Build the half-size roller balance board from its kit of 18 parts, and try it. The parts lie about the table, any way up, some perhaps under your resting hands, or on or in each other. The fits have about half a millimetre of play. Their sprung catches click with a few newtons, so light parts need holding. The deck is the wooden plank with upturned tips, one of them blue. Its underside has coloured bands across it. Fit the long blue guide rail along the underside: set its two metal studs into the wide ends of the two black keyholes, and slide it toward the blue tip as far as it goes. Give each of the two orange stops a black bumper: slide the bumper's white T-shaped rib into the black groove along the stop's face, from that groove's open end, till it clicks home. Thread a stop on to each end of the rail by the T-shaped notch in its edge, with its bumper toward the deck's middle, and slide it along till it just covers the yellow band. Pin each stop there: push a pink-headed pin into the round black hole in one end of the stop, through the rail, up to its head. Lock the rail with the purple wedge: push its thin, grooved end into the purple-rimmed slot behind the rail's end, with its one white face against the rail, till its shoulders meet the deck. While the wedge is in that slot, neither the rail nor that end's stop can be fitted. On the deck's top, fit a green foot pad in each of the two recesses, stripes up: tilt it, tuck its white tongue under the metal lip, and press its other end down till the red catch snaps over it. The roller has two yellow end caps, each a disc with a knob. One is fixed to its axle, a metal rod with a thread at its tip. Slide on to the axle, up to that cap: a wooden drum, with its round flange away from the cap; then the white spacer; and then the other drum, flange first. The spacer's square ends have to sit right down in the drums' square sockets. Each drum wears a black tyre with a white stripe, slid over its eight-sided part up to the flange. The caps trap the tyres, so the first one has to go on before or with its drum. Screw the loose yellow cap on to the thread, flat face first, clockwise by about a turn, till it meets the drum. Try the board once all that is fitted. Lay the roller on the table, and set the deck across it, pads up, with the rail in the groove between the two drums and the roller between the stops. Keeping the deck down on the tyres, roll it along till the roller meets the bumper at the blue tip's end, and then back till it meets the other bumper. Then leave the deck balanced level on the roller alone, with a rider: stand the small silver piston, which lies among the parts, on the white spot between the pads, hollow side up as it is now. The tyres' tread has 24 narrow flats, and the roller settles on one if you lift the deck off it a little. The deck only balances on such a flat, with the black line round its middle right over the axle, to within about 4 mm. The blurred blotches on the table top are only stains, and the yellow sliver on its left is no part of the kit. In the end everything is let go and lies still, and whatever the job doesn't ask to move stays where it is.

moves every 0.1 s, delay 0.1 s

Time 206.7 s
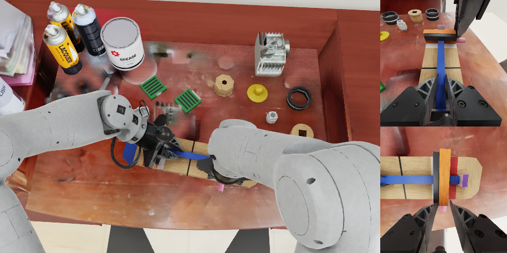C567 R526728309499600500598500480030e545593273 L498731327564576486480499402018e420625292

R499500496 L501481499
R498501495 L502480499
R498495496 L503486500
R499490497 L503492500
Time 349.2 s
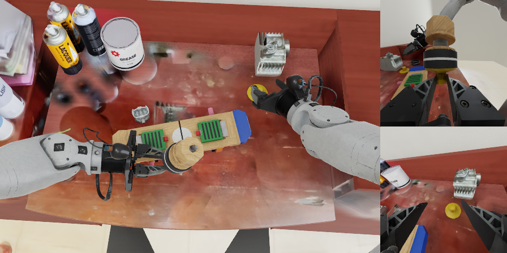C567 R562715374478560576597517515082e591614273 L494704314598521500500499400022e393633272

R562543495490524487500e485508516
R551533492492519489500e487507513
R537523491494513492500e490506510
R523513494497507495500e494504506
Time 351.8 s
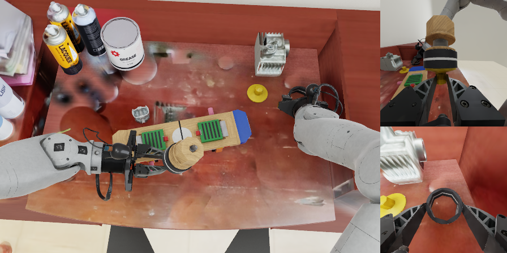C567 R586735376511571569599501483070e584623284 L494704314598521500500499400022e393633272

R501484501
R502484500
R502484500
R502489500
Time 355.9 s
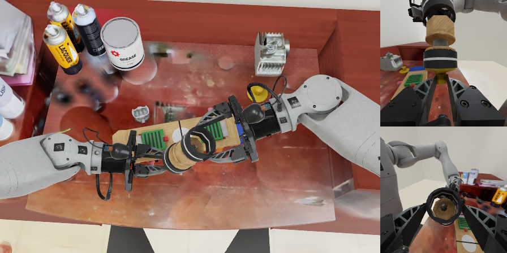C567 R506672314407525472471499596070e602625269 L494704314598521500500499400022e393633272

hold
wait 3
R500502501
R500503501499500501490
R498505500
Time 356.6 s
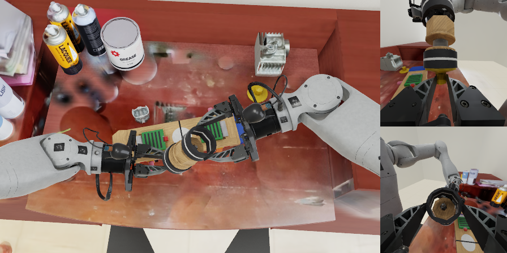C567 R507673315407525472471499596070e602626269 L494704314598521500500499400022e393633272

R497505500
R496504500
R498502500
R498501498
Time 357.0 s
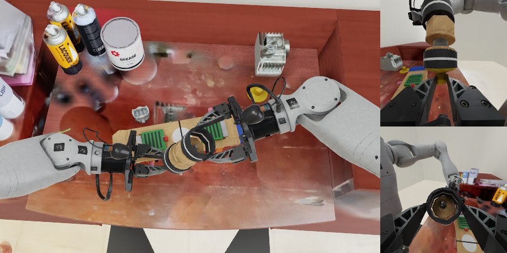C567 R506674315407524472471500596070e602626270 L494704314598521500500499400022e393633272

R498500497
R498499496
R499499497
R498500498504502499490
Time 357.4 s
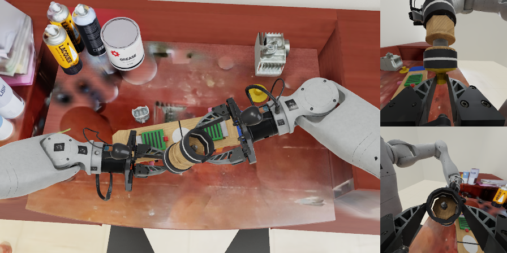C567 R505674314407524472471500596070e602626269 L494704314598521500500499400022e393633272

R498501498507503497490
R498500498507503498490
R498501498506503498490
R499501498505502498490
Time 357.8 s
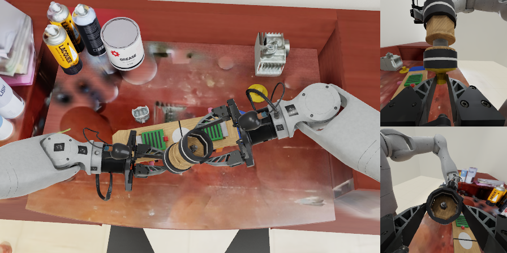C567 R505675314407530479476492597070e604624266 L494704314598521500500499400022e393633272

R499501499
R499502499
R498503500
R498503500
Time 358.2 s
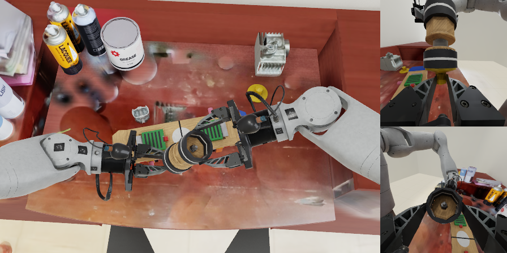C567 R504676314407532481476490597070e605624265 L494704314598521500500499400022e393633272

R498504500
R499503500
R499502500
hold
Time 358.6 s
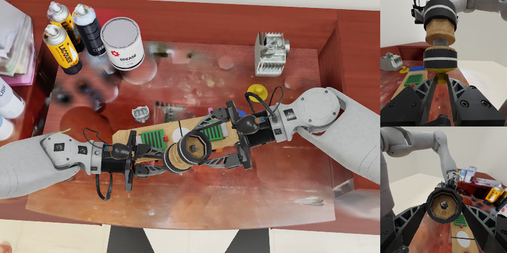C567 R504677314407532481476490597070e604624266 L494704314598521500500499400022e393633272

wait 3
R498505500
R495510499
R494512499
R494511499
R497507499
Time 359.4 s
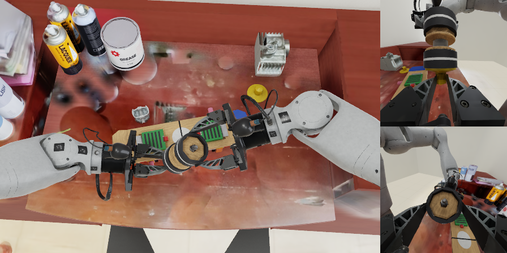C567 R502680314407532481477489597070e603625267 L494704314598521500500499400022e393633272

R499502499499500500514
R500500500499500500512
R500500500500500500509
hold
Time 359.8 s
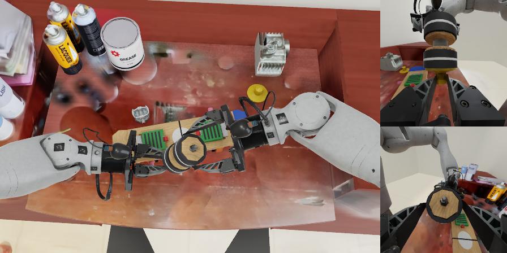C567 R502682314407532481477490597080e603625268 L494704314598521500500499400022e393633272

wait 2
R503498500
R507497501
R509497502
R509497504
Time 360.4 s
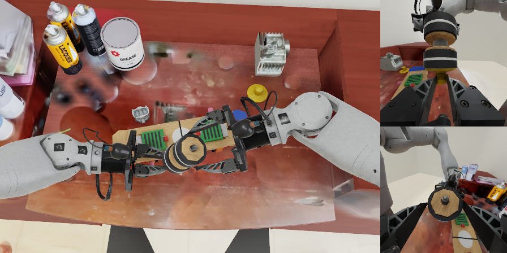C567 R503681314407532480476490597080e603625267 L494704314598521500500499400022e393633272

R507496503
R506496503
R504497502
R505497502
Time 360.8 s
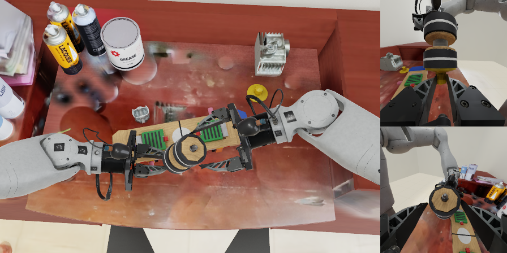C567 R506681314407532480476490597080e604625266 L494704314598521500500499400022e393633272

R505497502
R505497502
R505497502
R505497502
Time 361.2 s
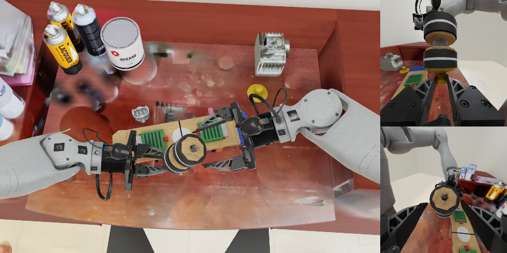C567 R507680315407532480476490597080e605625266 L494704314598521500500499400022e393633272

R504497502
R503498502
R503498502
R504498501
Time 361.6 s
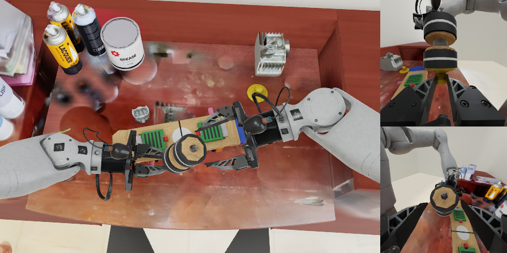C567 R508680315407532480476490597080e605625265 L494704314598521500500499400022e393633272

R504498501
R503497502
R503497502
R504497501
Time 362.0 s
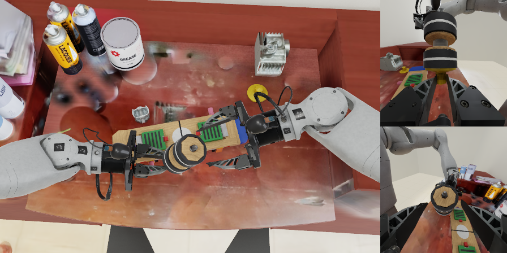C567 R510679315407532480476490597080e605625265 L494704314598521500500499400022e393633272

R504498501
R503498502
R501497501500500500460
R501496501500500500460
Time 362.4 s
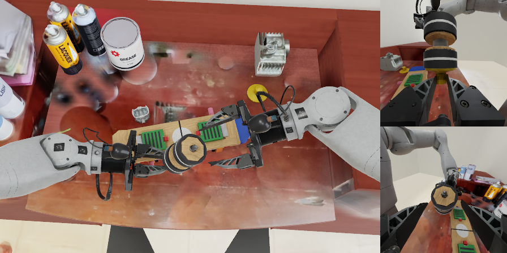C567 R511679315407532481476490597073e606626264 L494704314598521500500499400022e393633272

R500497500500500501473
R500498501500500501492
hold
hold
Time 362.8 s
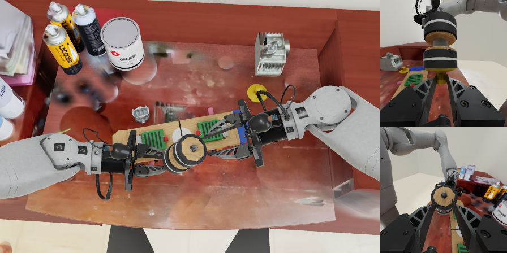C567 R511678316407532481476490597039e605624264 L494704314598521500500499400022e393633272

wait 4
R503505505506499493500e496490500
R513515520520497479500e485468500
R525513537531496470500e475451497
R527502536527497475500e478458494
